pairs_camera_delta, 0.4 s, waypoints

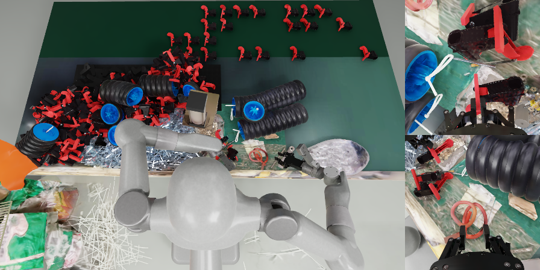R 405 115 1163, -67 -29 69, 65 -67 35, 27. L 104 38 1216, 26 -6 96, -79 57 24, 6. Camera 1281, -1 -30 -95

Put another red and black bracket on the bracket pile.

R: position x=+0 y=+0 z=+0 grip=+1 | L: position x=-1 y=-9 z=-20 rotation rx=+0.3 ry=+0.2 rz=-0.1 grip=-6
